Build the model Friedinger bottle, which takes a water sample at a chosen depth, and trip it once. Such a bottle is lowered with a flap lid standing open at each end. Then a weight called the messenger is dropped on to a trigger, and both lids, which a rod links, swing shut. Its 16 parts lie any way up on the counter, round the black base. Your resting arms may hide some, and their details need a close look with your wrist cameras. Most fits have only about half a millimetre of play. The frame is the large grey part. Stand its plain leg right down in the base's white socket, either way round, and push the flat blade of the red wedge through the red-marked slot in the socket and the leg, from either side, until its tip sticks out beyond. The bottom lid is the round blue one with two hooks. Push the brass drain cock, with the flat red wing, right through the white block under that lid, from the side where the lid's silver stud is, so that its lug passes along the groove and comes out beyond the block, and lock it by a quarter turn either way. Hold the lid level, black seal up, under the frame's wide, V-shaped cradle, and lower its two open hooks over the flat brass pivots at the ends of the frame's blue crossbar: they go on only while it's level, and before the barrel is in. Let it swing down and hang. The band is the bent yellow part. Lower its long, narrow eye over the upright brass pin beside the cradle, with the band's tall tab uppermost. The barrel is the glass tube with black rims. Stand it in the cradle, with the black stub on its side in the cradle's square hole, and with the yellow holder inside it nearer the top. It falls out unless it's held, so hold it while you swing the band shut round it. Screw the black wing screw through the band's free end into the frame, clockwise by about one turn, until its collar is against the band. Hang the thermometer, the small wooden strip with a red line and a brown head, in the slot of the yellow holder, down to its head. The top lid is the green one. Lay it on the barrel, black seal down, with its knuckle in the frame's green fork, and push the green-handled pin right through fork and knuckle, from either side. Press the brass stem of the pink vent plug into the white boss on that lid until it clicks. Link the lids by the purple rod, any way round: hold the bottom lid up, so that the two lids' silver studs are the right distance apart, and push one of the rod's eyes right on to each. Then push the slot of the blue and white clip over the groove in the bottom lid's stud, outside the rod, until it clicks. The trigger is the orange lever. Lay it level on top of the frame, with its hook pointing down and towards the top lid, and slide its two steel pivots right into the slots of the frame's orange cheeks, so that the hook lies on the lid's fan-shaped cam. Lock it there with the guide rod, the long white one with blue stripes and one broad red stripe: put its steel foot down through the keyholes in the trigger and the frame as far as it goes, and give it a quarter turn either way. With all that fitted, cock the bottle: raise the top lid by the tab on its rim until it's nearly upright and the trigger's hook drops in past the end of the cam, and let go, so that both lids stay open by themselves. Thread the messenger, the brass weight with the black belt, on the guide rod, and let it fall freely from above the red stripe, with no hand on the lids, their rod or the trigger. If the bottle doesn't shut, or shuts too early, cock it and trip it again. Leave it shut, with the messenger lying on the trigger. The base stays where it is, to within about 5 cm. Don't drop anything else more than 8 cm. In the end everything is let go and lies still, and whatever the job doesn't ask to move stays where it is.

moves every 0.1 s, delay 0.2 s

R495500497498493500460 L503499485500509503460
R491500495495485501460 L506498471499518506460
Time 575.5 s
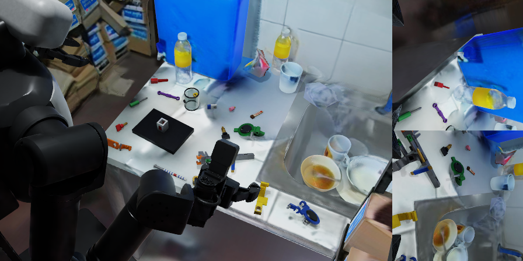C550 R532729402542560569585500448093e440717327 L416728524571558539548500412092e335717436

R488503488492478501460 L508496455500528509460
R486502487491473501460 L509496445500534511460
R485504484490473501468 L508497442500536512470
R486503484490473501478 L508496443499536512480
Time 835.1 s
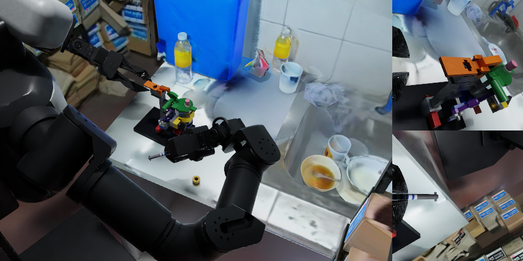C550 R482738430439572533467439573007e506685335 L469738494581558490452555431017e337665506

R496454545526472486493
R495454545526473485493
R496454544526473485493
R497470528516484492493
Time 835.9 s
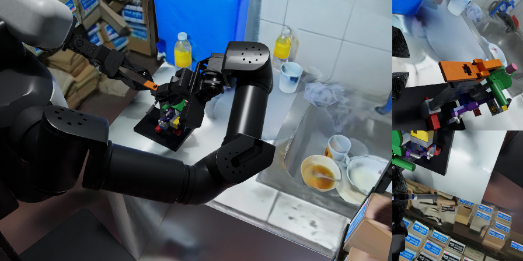C550 R476712457440571537422437494007e515672367 L469738495581558490452555431017e337667505

R495478553548442470493e508462507
R491486549552434466493e505474505
R486492530544435466493e503482504
R481500510534441468493e502489505
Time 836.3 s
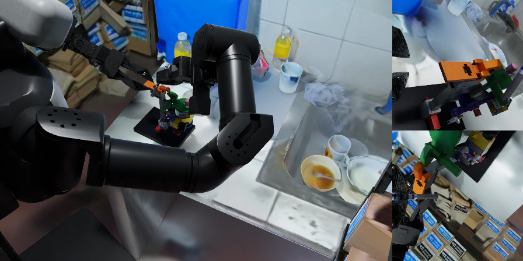C550 R478708476443566549418458461007e516665369 L469738495581558490452555431017e337667505

R481507495522454474493e501494504
R487511490510472484493
R497506496502492495493
hold
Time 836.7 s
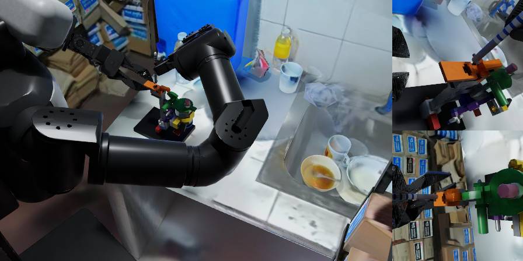C550 R474708479439569540444498417007e517663370 L469738495581558490452555431017e337667505

R500497501
R500498501
R500498501
R499498501
R499498501
R499498501
R499498501
R499498501
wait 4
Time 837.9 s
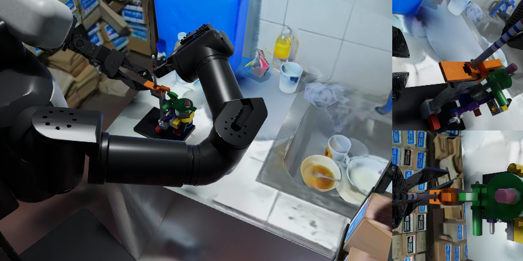C550 R473709479440570538447500415007e517662371 L469738495581558490452555431017e337667505

R499502501
R498505502
R498506501
R499506499
R500506499
R500507500
R501506500
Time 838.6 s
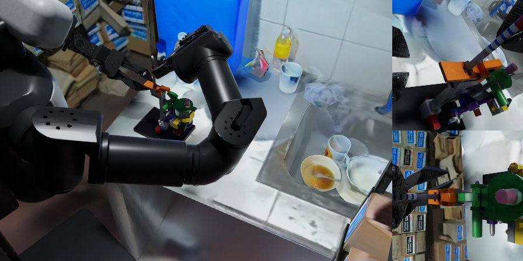C550 R473710480440570538447501415007e517663371 L469738495581558490452555431017e337667505

R501505500
R500503499
R500502499
hold
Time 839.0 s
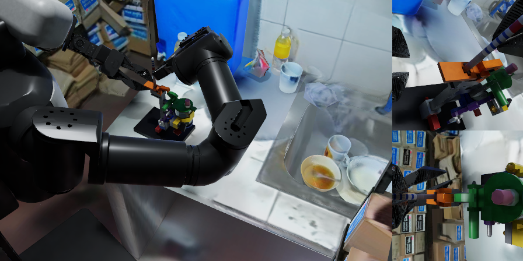C550 R473711480440570538447501415007e517663371 L469738495581558490452555431017e337667505

R501502499
R501502499
R500502499
R500502499
R501502499
R501502499
R501502499
R501502499
R501502499
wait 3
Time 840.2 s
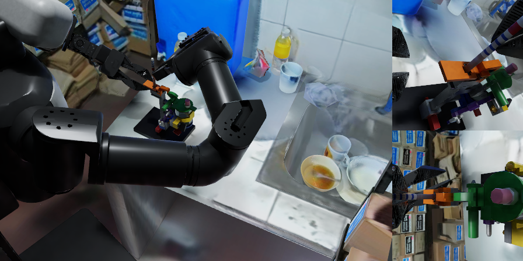C550 R473712479440570538447500415007e517664371 L469738495581558490452555431017e337667505

hold
hold
R501500500499501500493
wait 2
R499500501
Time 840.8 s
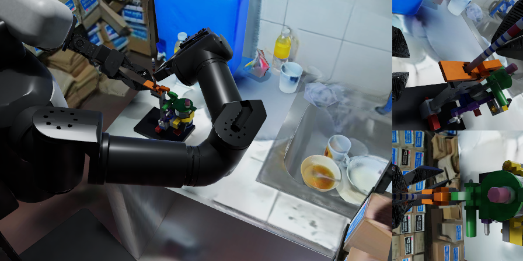C550 R473712479440571538446499416007e517664371 L469738495581558490452555431017e337667505

R499501501
R499502501
R499504501
R499504500
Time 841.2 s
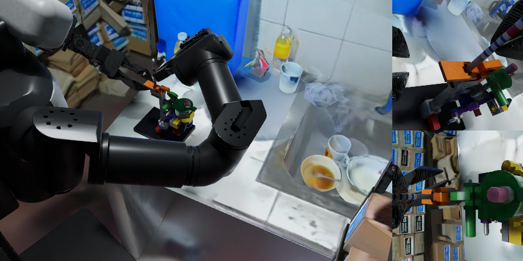C550 R473713479440571538446500416007e517664371 L469738495581558490452555431017e337667505

R500503500
hold
hold
hold
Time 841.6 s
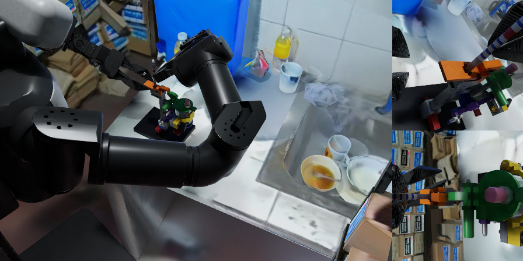C550 R473714479440571538446500416007e516664371 L469738495581558490452555431017e337667505

hold
R500502500
R500504500
R499506500
R499507500
R500506500
R500504500
R499503500
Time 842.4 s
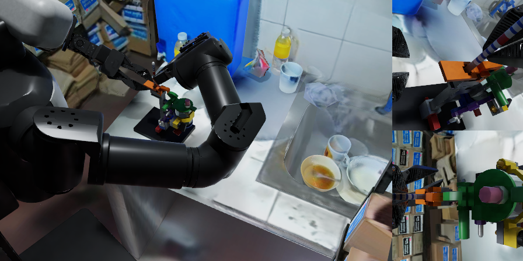C550 R473716479440570538446500416007e516665370 L469738495581558490452555431017e337667505

R499503501
R500503501
R500503500500500499493
R499503500
